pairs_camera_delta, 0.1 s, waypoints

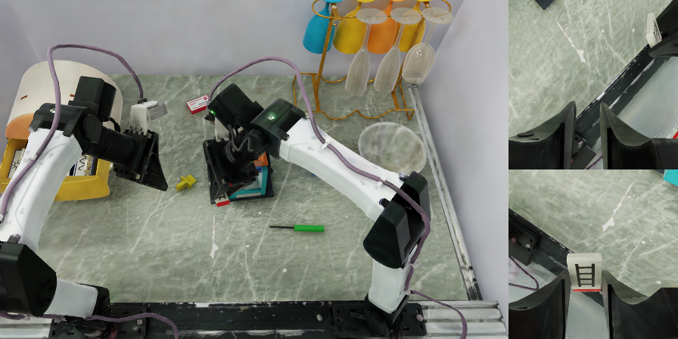R -69 43 845, -51 38 77, 79 -15 60, 27. L -192 24 834, 64 27 72, 71 14 -69, 22. Camera 960, 3 -52 -85

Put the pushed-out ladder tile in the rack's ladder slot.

R: position x=-22 y=-11 z=-4 rotation rx=+23.2 ry=-13.3 rz=-21.8 grip=-27 | L: position x=+44 y=-27 z=-13 rotation rx=-16.0 ry=+7.8 rz=-17.4 grip=-1
